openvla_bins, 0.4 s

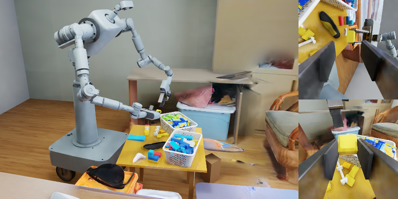R 56 96 1961, 51 -2 86, 85 21 -49, 31. L 88 30 2038, -29 76 -58, -21 -64 -74, 44. Camera 983, 0 -94 -34

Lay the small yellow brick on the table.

120 124 132 130 118 119 72 121 143 114 125 133 128 125
